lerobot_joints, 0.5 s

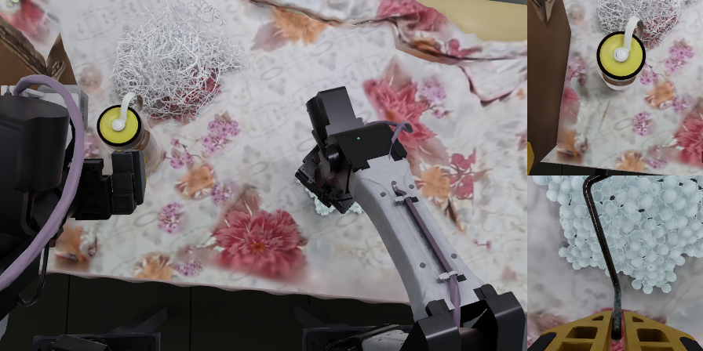R joints 14 96 69 -63 -1 58, 283 -153 85, -2 1 -100, -69 -72 0, 5. L joints -16 77 99 -85 -6 -14, 271 173 321, 48 -1 -88, 1 -100 2, 94. Camera 155 3 851, 19 -7 -98, -2 -100 7
{"right_j1.pos": 14.4, "right_j2.pos": 96.4, "right_j3.pos": 68.7, "right_j4.pos": -63.0, "right_j5.pos": -0.6, "right_j6.pos": 58.3, "right_grip.pos": 5, "left_j1.pos": -15.8, "left_j2.pos": 77.0, "left_j3.pos": 99.4, "left_j4.pos": -84.6, "left_j5.pos": -6.4, "left_j6.pos": -14.4, "left_grip.pos": 100}

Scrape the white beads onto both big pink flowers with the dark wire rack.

{"right_j1.pos": 3.1, "right_j2.pos": 100.9, "right_j3.pos": 75.5, "right_j4.pos": -64.1, "right_j5.pos": -0.6, "right_j6.pos": 64.9, "right_grip.pos": 0, "left_j1.pos": -15.8, "left_j2.pos": 77.0, "left_j3.pos": 99.4, "left_j4.pos": -84.6, "left_j5.pos": -6.4, "left_j6.pos": -14.4, "left_grip.pos": 100}
